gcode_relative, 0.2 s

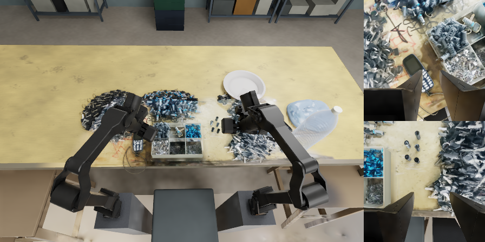R 292 -232 174, 31 8 -95, 1 -100 -8, 47. L 309 197 164, 38 -13 -92, -48 -87 -8, 22. Camera -121 38 908, 53 -3 -85, -2 -100 2

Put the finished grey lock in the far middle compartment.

M2
